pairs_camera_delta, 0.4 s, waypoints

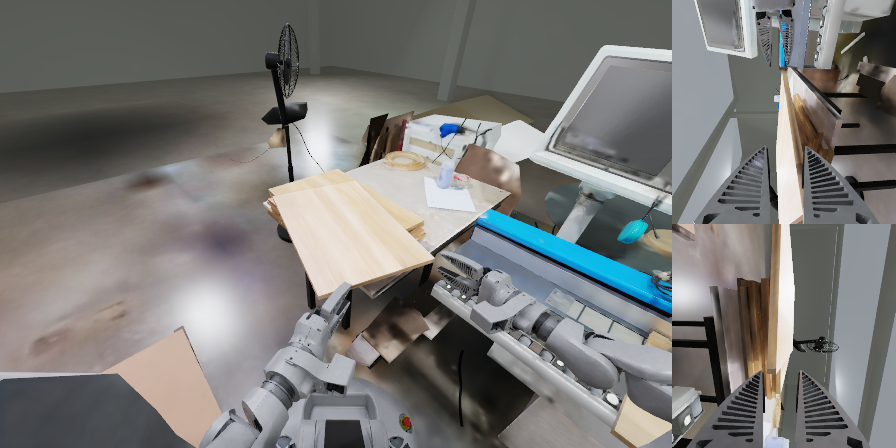R 294 106 734, -50 -40 77, -7 -86 -50, 44. L 20 168 632, 45 -42 79, -7 86 50, 45. Base. Camera 665, 1 -81 -59

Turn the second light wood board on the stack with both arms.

R: position x=-10 y=+2 z=+33 rotation rx=+4.7 ry=-1.4 rz=+2.6 grip=+2 | L: position x=+2 y=+8 z=+36 rotation rx=+4.0 ry=+1.2 rz=-1.7 grip=+1 | base forward=+0 left=+0 turn_left=+0.0
